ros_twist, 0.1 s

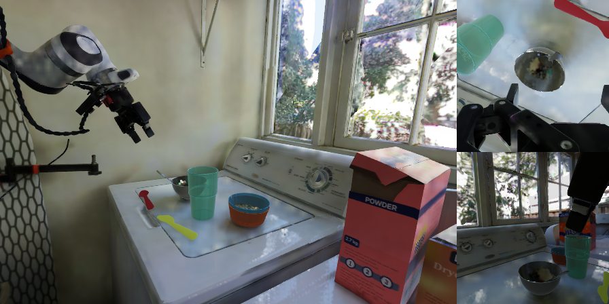R 448 244 210, 49 -18 -85, -22 92 -32, 84. Camera 268 -498 301, 55 82 -16, 83 -55 5

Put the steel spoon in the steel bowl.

twist: {linear: {x: 0.002, y: -0.004, z: -0.001}, angular: {x: 0.00, y: 0.00, z: 0.00}}
gripper: {position: 0.084}
